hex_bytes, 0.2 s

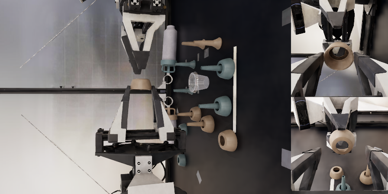R -343 35 50, 0 0 -100, -100 0 0, 56. L -339 39 2, 0 0 100, 0 100 0, 37. Camera 198, -99 14 -2, 14 99 0

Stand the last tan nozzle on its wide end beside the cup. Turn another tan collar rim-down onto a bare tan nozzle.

80280483B80080080007C8008008008008008008D0
